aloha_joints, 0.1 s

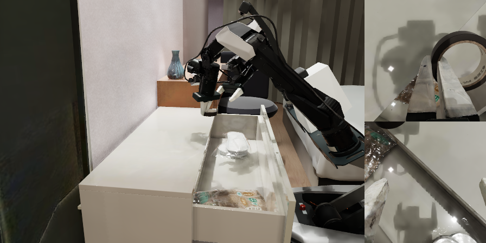R joints 41 87 -14 -66 -4 -20, 300 -113 399, 60 59 -54, 68 -73 -5, 100. L joints -45 111 -102 40 19 18, 376 53 377, 16 -21 -96, -79 -61 0, 8. Camera 321 1316 699, 11 -95 -28, -99 -11 -1
[-0.783, 1.932, -1.784, 0.697, 0.323, 0.315, 0.08, 0.707, 1.527, -0.251, -1.145, -0.078, -0.342, 0.99]

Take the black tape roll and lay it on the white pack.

[-0.843, 2.020, -1.933, 0.771, 0.346, 0.318, 0.00, 0.634, 1.541, -0.305, -1.114, 0.092, -0.429, 1.00]
